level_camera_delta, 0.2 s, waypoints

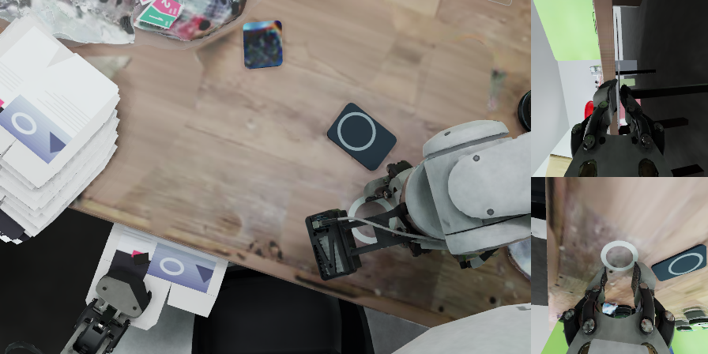R 271 821 78, 0 100 -1, -28 1 96, 44. L -29 864 -5, 54 13 83, -4 99 -14, 1. Camera 834, 15 98 14, 99 -15 0

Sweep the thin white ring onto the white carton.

R485501497499500500501 L499500500500500500499
